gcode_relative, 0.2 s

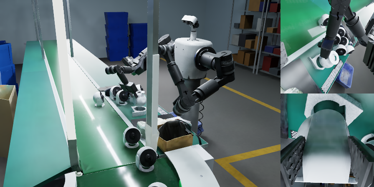R 433 -107 158, -50 -13 -86, 39 -92 -9, 44. L 492 105 436, 24 -79 -56, -55 -59 59, 80. Camera 1034 1676 866, -32 -88 -34, -94 34 0

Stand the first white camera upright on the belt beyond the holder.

T1 G91 G1 X-0.9 Y2.2 Z4.2 A3.5 B1.5 C1.6 S0.0
